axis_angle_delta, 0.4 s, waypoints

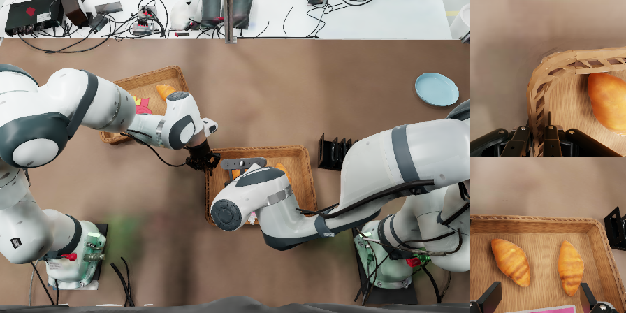R 157 -80 196, 54 -24 -81, -7 -97 24, 88. L 248 84 42, -33 -20 -92, 6 -98 19, 13. Camera -180 -18 1075, 43 0 -90, 0 -100 0

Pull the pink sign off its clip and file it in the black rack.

right position: -15.8 -0.4 -5.0; rotation: 0.76 -0.48 0.45 18.3
left gripper: 0.0
